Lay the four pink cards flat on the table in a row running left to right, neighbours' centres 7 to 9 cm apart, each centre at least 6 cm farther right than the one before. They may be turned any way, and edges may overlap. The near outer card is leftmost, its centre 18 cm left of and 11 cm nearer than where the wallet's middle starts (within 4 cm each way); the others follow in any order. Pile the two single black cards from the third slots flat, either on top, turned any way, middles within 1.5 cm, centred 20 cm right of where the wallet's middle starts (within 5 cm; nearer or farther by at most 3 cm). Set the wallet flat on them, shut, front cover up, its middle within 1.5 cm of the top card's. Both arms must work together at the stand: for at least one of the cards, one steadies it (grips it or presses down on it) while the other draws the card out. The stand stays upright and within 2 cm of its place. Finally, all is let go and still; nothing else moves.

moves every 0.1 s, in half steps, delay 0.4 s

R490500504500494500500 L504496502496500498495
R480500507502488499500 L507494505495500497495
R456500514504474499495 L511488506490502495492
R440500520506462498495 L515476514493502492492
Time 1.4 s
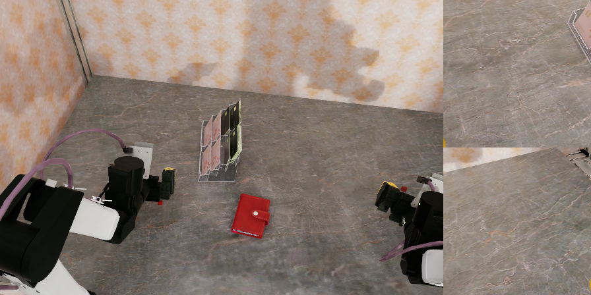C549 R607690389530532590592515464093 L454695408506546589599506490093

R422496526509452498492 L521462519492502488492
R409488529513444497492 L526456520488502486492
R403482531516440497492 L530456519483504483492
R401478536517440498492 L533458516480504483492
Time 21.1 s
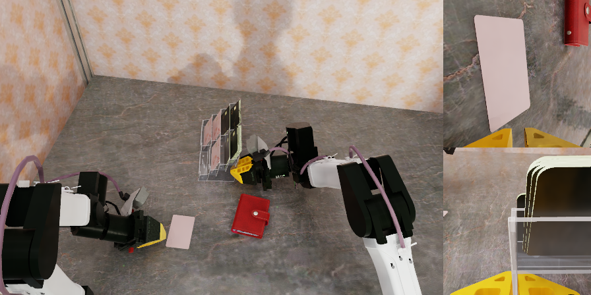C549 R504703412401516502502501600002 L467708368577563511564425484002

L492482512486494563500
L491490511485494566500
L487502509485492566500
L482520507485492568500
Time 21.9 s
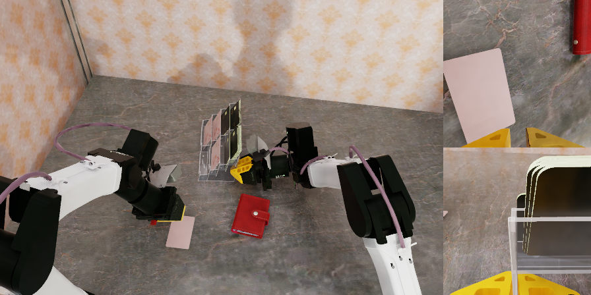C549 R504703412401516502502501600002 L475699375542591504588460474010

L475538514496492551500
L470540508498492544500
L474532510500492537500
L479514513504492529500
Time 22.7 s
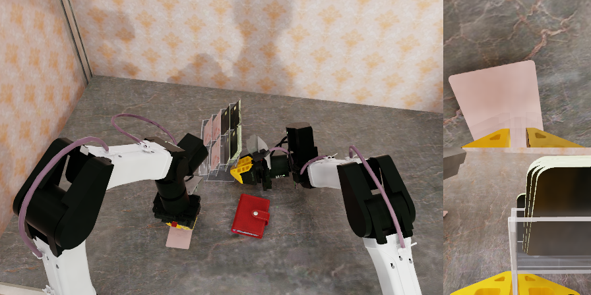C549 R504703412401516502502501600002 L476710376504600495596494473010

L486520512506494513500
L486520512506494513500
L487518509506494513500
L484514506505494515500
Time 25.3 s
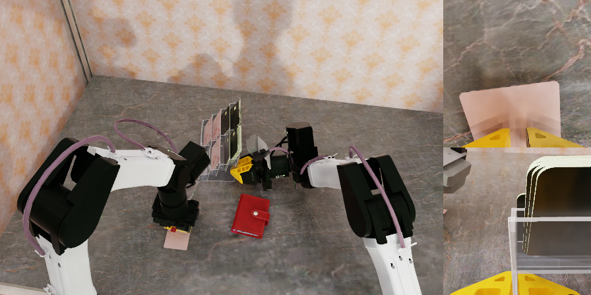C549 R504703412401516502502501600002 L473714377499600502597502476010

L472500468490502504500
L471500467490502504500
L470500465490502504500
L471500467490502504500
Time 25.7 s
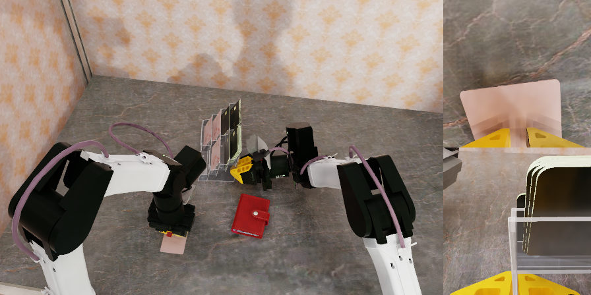C549 R504703412401516502502501600002 L471714374499600502597502476010

L475500471491502502500
L481500475491502502500
L482500476491502502500
L484500479491504502500
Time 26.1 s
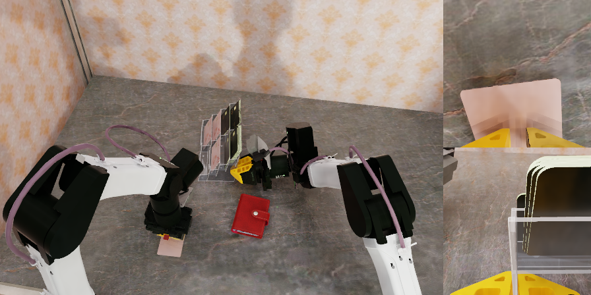C549 R504703412401516502502501600002 L469713372498600501597502476010

L484500479491504502500
L486500481493502504500
L487500482493502504500
L491500484493502504500
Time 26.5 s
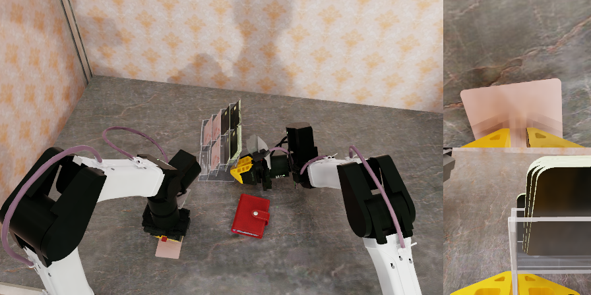C549 R504703412401516502502501600002 L468714371498600501597502476010

L493500485494500502500
L494500487494500502500
L496500490
L498500494
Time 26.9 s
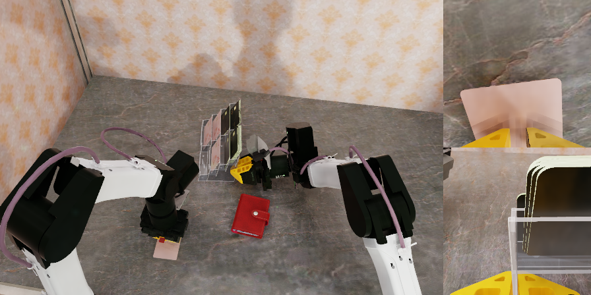C549 R504703412401516502502501600002 L467714370498600500597502475010

hold
hold
hold
L504500505
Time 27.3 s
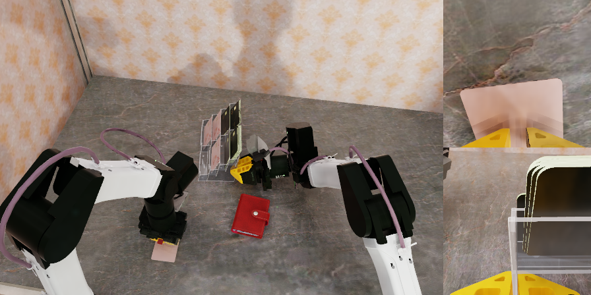C549 R504703412401516502502501600002 L466713369496600498597503475010

L504500505
L504500507
L504500507
L504500507
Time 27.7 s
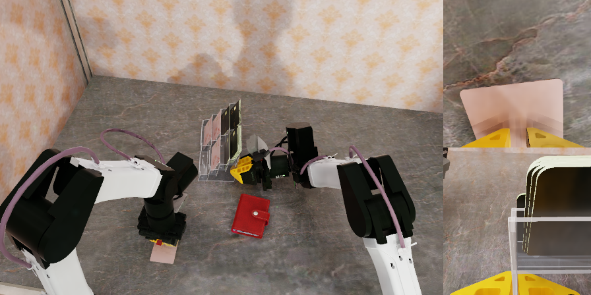C549 R504703412401516502502501600002 L466713368495600497597504475010

L504500507
L504488507
L505478506
L505456506
L504434507
L509396513506500495500
L513366521512500492500
L511388519512500492500
L505428509506500495500
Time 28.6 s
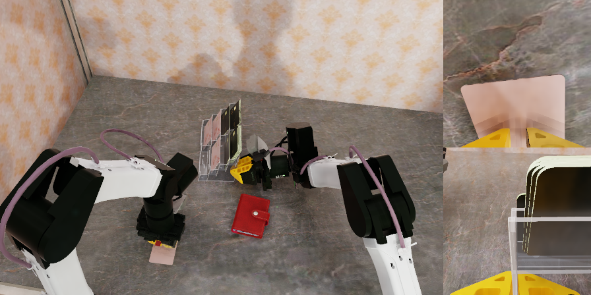C549 R504703412401516502502501600002 L465712366493600493597505475010

L500466500
L504476505
L510476512509500495500
L512476516510500494500
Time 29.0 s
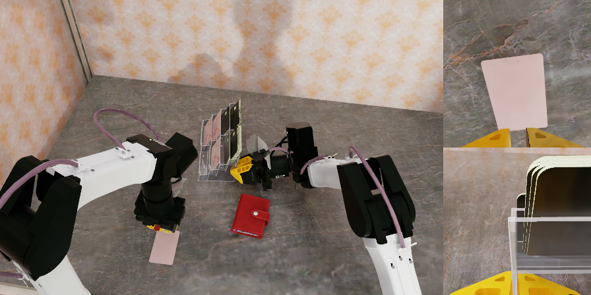C549 R504703412401516502502501600002 L466698368495600496597504475010

L513478518510500494500
L510480515509500495500
L508486509506500495500
L504494505
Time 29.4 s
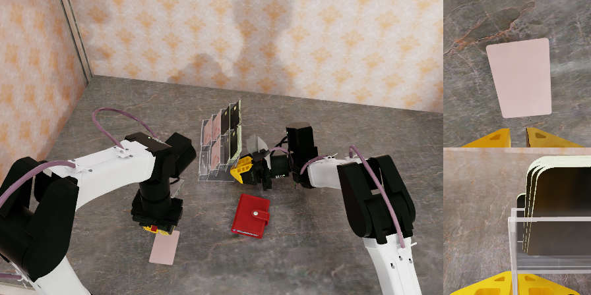C549 R504703412401516502502501600002 L465698367493600494597505475010

hold
hold
hold
L505484512503498495516
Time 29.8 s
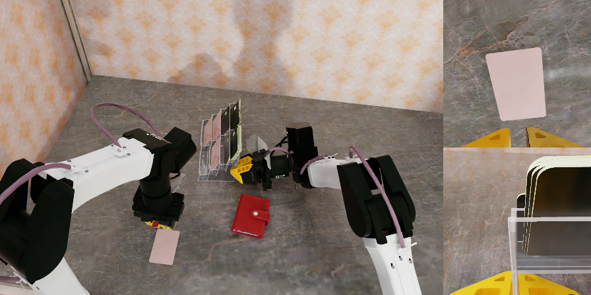C549 R504703412401516502502501600002 L466695369496600498597503475010

L507468523506496489516
L512466548513488478510
L515474563518484469500
L522486574521482463500
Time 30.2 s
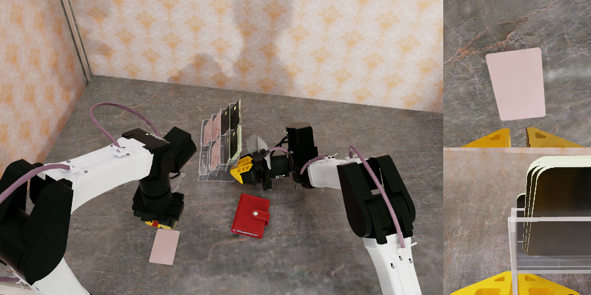C549 R504703412401516502502501600002 L466695369496600498597503476018

L532492589527482458500
L540492598532482454500
L541492602532480454500
L543496619529482457500
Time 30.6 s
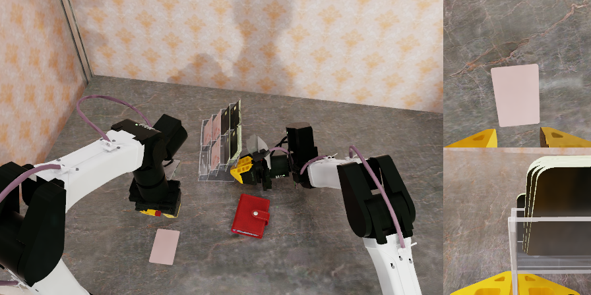C549 R504703412401516502502501600002 L466691376506600503599495484027

L546502635524484461500
L549508654518488469500
L552500667517490474500
L552492670517492477500
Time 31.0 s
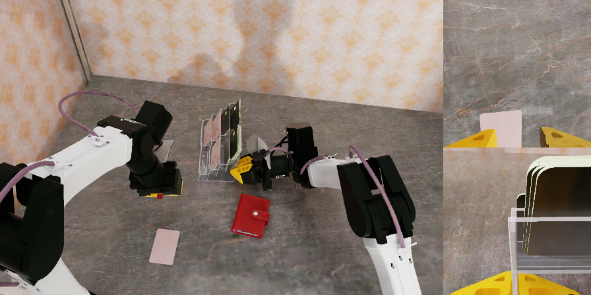C549 R504703412401516502502501600002 L469689389524595518597477491027

L547494663514494480500
L541502657511494482500
L538510650507494483500
L538522639504494486500
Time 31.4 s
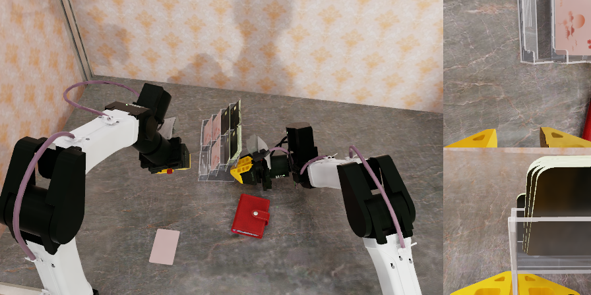C549 R504703412401516502502501600002 L475690410532591525595468495027

L541532629499494487500
L544554587495494491500
L546574550491496492500
L537578513488496495500
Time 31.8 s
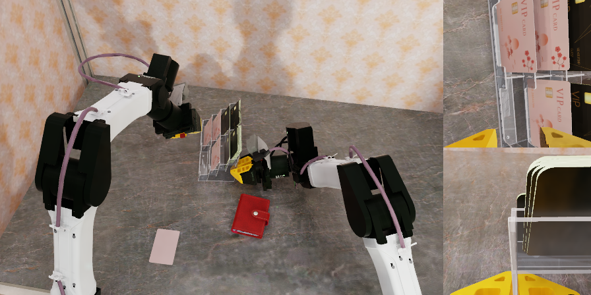C549 R504703412401516502502501600002 L481687436538586533592462494027

L535570507492498497500
L534556505496498495500
L533550508
L526550512
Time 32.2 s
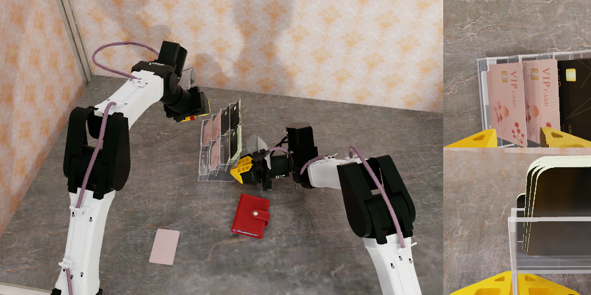C549 R504703412401516502502501600002 L485692448539586534591460497027

L520552511
L518552511
L516552510
L518552508
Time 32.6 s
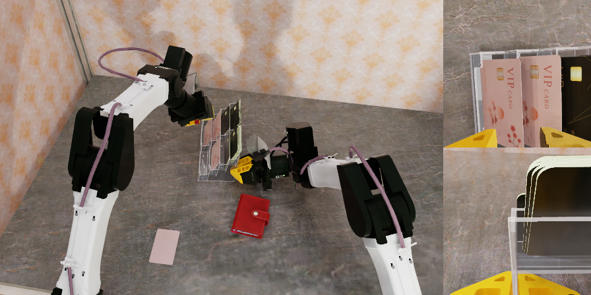C549 R504703412401516502502501600002 L487693447540586533591459497027

L518552508
L515546508
L511528506
L505502509
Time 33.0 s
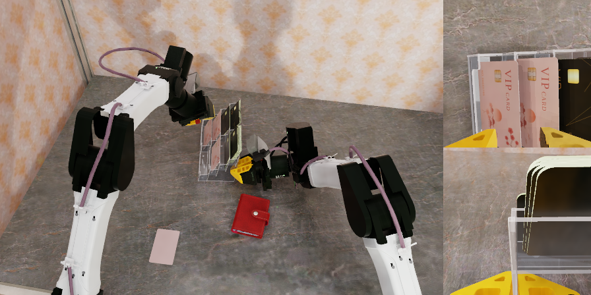C549 R504703412401516502502501600002 L488694448540585534591458497027

L502488509
L501486507
L500490503
L498490501
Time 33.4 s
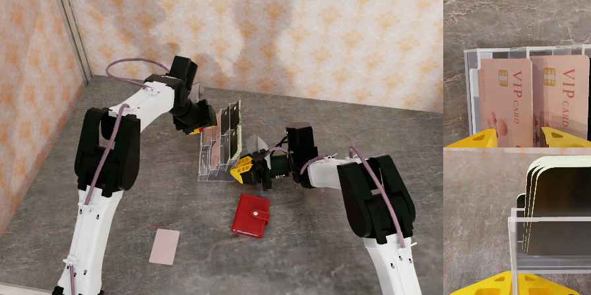C549 R504703412401516502502501600002 L489701447540586531591458499027

L499492498
L500492500
L498492501
L500492500
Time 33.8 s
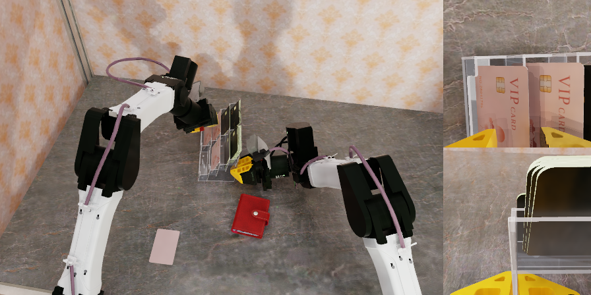C549 R504703412401516502502501600002 L490701448540585533591458498027

L500492500
L500492500
L500492500
L500492500
L500492500
L500500500
L502506499
L503512500
L503512500
L503518500
L503524500
L502526499
L500528497
L500526497
L502522499
L502520499
L502520499
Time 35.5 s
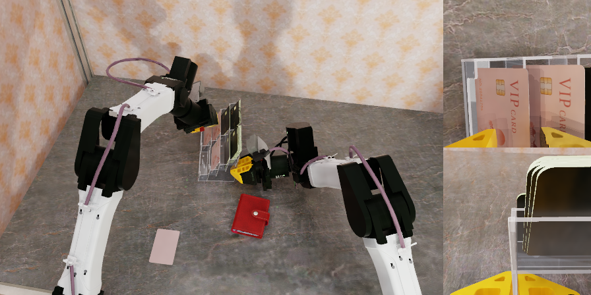C549 R504703412401516502502501600002 L490702449541585533591458498027

L500520497
L500518497
L500516497
L502510499
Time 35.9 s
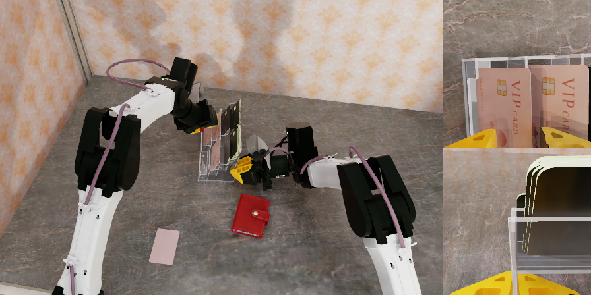C549 R504703412401516502502501600002 L490702449541585534591458498027

L502508499
L500508497
L500508497
L500508497
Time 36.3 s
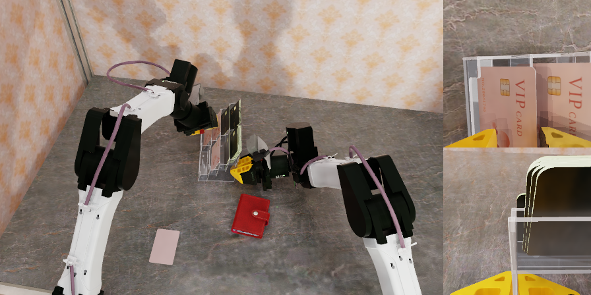C549 R504703412401516502502501600002 L490703449541585534591458498027

L502506499
L500506500
L500504500
L498504501
L498504501
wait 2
L498496501
L498496501
L498496501
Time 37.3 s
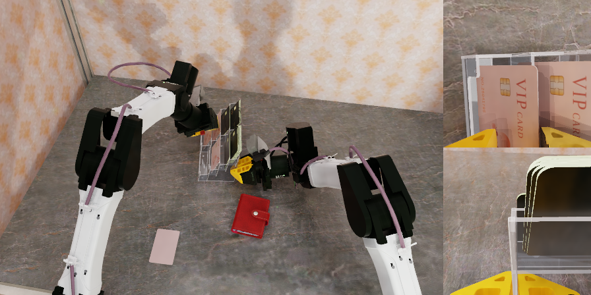C549 R504703412401516502502501600002 L490705448540585533591458498027

L493492501
L486488502
L487488501
L486488499
L480486499
L477486498
L475486498501502504495
L473486497502502511495
L475484495501502520492
L472484495501500528492
L473486494499500535492
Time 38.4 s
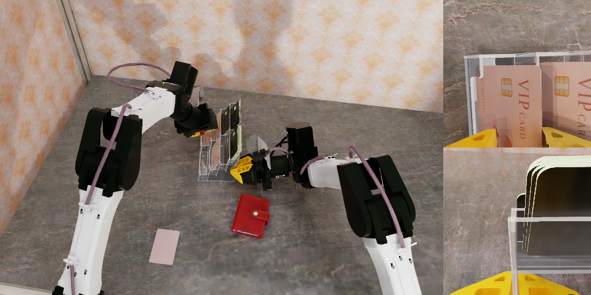C549 R504703412401516502502502600002 L489705448540585533591458498026

L478492493499500538493
L487502488497502530495
L490512482494504521500
L486514483492504515500
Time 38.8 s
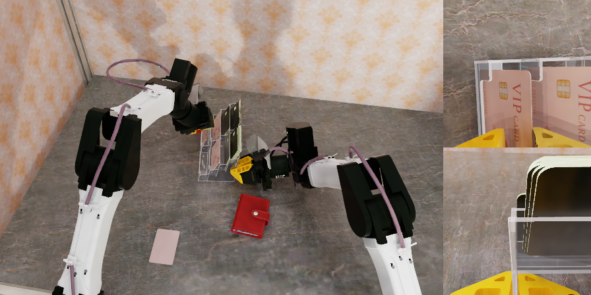C549 R504703412401516502502502600002 L487702450533587535594465499015

L485510489495502512500
L485506492497502508500
L486502493498502507500
L489500494498504507500
